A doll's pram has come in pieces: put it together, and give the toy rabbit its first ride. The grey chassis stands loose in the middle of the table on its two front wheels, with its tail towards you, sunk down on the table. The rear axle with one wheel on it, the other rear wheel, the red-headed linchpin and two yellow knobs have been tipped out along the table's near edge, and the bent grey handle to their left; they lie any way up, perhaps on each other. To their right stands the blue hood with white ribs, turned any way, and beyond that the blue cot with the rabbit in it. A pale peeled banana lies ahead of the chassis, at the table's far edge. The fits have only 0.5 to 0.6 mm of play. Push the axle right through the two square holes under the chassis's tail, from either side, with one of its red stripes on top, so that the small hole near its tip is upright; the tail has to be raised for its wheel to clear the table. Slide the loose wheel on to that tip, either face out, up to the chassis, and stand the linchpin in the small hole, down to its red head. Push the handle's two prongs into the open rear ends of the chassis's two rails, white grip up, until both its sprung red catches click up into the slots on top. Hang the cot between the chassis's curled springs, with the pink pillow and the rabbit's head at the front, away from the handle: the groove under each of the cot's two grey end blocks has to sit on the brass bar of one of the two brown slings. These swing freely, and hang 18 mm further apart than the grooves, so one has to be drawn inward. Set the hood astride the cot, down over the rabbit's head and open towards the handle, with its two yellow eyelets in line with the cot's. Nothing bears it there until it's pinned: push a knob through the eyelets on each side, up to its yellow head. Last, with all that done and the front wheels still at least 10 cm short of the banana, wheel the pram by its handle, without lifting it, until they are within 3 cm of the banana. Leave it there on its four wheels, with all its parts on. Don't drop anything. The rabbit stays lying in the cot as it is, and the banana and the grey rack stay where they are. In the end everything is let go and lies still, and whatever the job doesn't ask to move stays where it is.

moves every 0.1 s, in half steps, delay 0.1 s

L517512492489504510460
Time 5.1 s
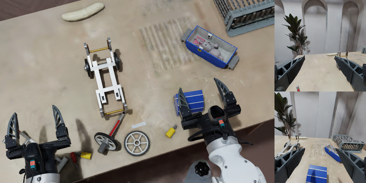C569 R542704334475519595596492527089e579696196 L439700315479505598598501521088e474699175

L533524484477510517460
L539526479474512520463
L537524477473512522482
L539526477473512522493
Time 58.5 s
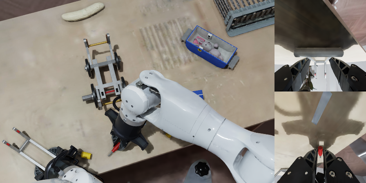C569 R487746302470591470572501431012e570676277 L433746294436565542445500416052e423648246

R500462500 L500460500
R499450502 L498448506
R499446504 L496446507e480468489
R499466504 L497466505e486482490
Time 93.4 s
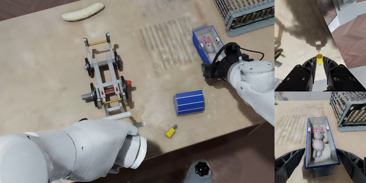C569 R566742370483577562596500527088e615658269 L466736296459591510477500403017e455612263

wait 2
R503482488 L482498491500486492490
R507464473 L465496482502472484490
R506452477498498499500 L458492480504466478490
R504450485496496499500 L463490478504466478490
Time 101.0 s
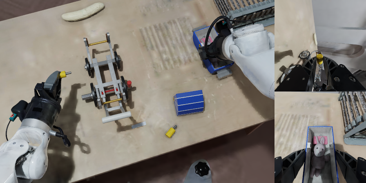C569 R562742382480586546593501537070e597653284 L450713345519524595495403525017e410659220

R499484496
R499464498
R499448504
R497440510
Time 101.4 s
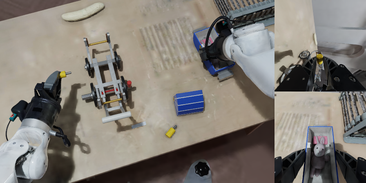C569 R563739380481587545592501538070e599651283 L450713345519524595495403525017e410659220

R498460508
R498480506
R499492504
R499494504
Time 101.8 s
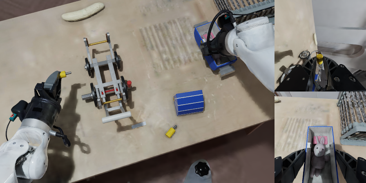C569 R562733380481587545592501538070e601649283 L450713345519524595495403525017e410659220

R499494504
R499494504
R499494504
R499496504
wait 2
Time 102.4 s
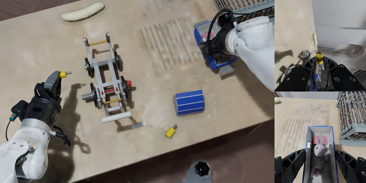C569 R562733381480587546592501538070e601649283 L450713345519524595495403525017e410659220

hold
R474488489500502500490
R447478480
R429476473499502502490
R458490480
R456490478
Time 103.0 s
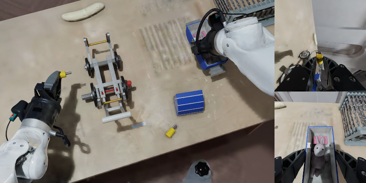C569 R553728378481586547594501535070e602649283 L450713345519524595495403525017e410659220

R449486474499502498490
R431478471
R453488481
R455488482500502500490e489490510
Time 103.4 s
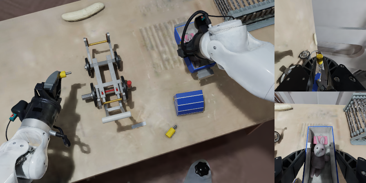C569 R544724374483586547594500534070e600649283 L450713345519524595495403525017e410659220

R448484476e485490510
R429474473500500500490
R457484484
R455484484
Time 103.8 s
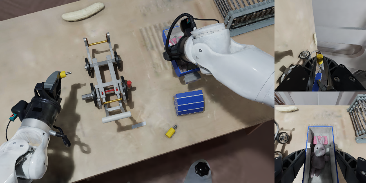C569 R534721369484587547595500532070e597648285 L450713345519524595495403525017e410659220

R446480479500502500490
R427474472499502502490
R455484484
R457484484
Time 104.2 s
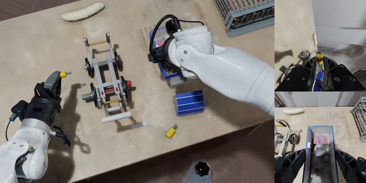C569 R524717366485587547596501529070e593648287 L450713345519524595495403525017e410659220

R447480480501502498490
R427474472502502501490
R451484481
R455484482
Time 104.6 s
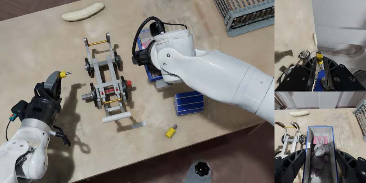C569 R514713362486587548596500528070e587648289 L450713345519524595495403525017e410659220

R447480480500502500490
R428472475499502502490
R457484484
R460488485
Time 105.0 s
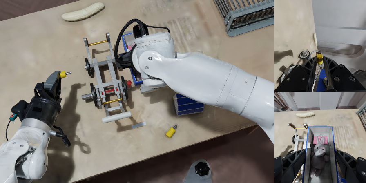C569 R504710357487587548597501526070e580648290 L450713345519524595495403525017e410659220

R457488482501502498490
R446486479
R457488484
R475494491500502500490
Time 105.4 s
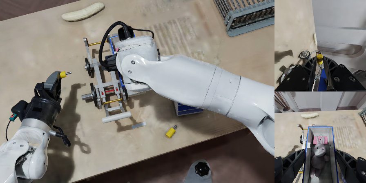C569 R495707354487587548597500525070e574648291 L450713345519524595495403525017e410659220

R481502495
R481508495
R481510493
R486510492e487492503
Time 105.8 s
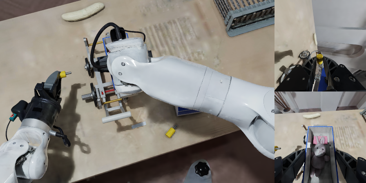C569 R491707353487587549597501524070e570648292 L450713345519524595495403525017e410659220

R488512493e489490503
R488506497
R486506496
R489506495
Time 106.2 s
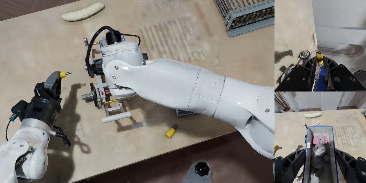C569 R489709352488587548597500524070e568647292 L450713345519524595495403525017e410659220

R493506496
R499504498
R499504498
R499504498
R499504498
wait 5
R482500514
R464502526
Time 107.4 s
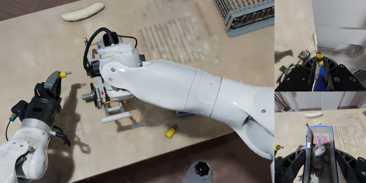C569 R487709352488587548597500524070e566647292 L450713345519524595495403525017e410659220

R457500530
R458498532
R473510522
R487520511
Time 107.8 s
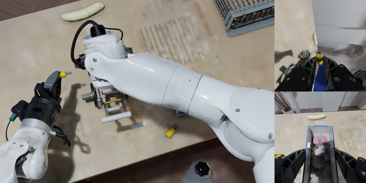C569 R479711358488587548597500524070e556646291 L450713345519524595495403525017e410659220

R498532506498498499490
R500540500
R502542501496500499490
R501540498494500498490
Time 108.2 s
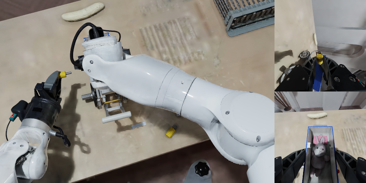C569 R478717359487587547597501525070e552648290 L450713345519524595495403525017e410659220

R501524498
R500512500
R500508500496500499490
R500510500
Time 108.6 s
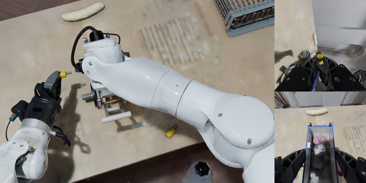C569 R478721359488588545597500525070e550649289 L450713345519524595495403525017e410659220

R500510500496500499490
R500506492
R504502486
R503500488
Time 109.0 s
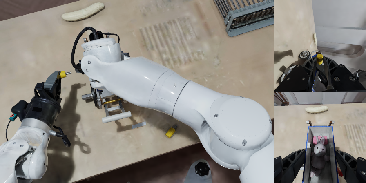C569 R478723358489589544597500525070e549650288 L450713345519524595495403525017e410659220

R505498491
R503498488501502502490
R503498490
R505500491502500501490
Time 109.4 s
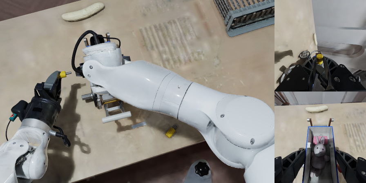C569 R478723356489589545597500525070e552650289 L450713345519524595495403525017e410659220

R505496489
R502498492
R501500498
hold
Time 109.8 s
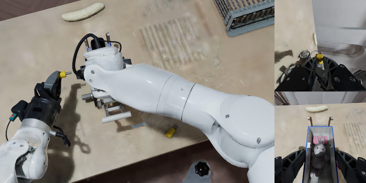C569 R479722354489588546597500525070e554651289 L450713345519524595495403525017e410659220

hold
R501502498501500502490
hold
R502504501504500501490
hold
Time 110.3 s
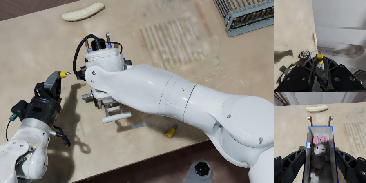C569 R479723354488588546597501525070e555651289 L450713345519524595495403525017e410659220

R502504499504500501490
R502504499
R501506498504500501490
R500504500
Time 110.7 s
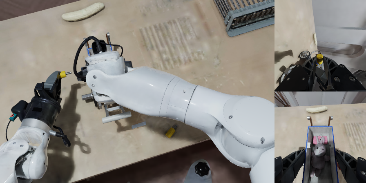C569 R479723354487587548597501524070e555652289 L450713345519524595495403525017e410659220

R499504502
R500504506
R500504508
R496504507
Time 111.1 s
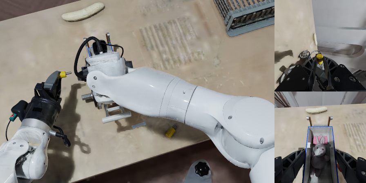C569 R479724355487586549597501524070e555652289 L450713345519524595495403525017e410659220

R496502507
R497502505498498499490
R497502503
hold
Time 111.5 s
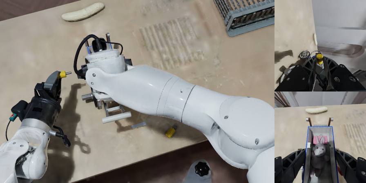C569 R479724357487587548597501525070e554652289 L450713345519524595495403525017e410659220

hold
hold
hold
R499500498502500501514 L494520521
R499500498502500501512 L491542543501500498490
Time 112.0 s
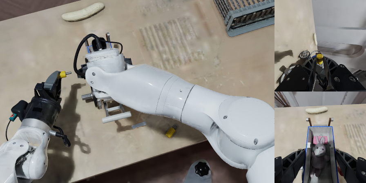C569 R478724357487587548597501525071e553652289 L449714346519524595495403525017e411660220

R502500501500500500508 L495550548e545552533
R509478490 L507530529e532544513
R511454476 L513526499
R512448478502484501500 L510514494
